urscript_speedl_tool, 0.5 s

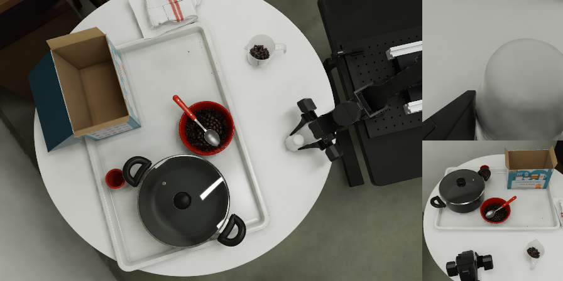R 243 1084 163, -72 57 -38, -47 0 88, 39. Camera 1138, -1 99 15, 100 1 0

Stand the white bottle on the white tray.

speedl(in_tool([0.109, 0.213, 0.026, -0.31, 0.01, 0.21]), a=5)
rq_move(255)
